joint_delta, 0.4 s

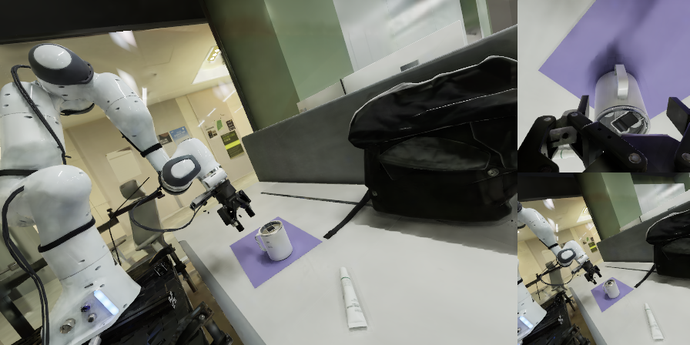R joints 42 20 -40 -156 3 179 59, 427 -56 136, 14 -22 -97, 85 53 0, 85. Camera 191 -698 419, 47 86 -19, 77 -51 -38

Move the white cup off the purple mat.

R322612662558503572484467
